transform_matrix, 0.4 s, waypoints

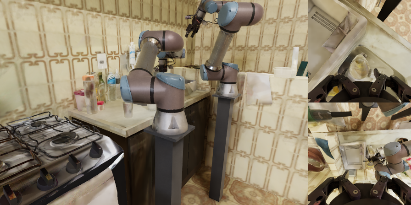R 372 -453 634, 49 -3 -87, 3 100 -1, 88. L 523 -303 242, 0 1 -100, -60 80 0, 87. Camera -404 1016 546, 59 -76 -28, -79 -61 0
right matrix: -0.872 0.034 0.489 0.372 0.025 0.999 -0.025 -0.453 -0.489 -0.010 -0.872 0.634; gripper: 0.088
left matrix: -0.797 -0.604 0.000 0.523 -0.604 0.797 0.005 -0.303 -0.003 0.004 -1.000 0.242; gripper: 0.087

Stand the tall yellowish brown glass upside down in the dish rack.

left matrix: -0.797 -0.604 0.000 0.526 -0.604 0.797 0.006 -0.308 -0.004 0.004 -1.000 0.206
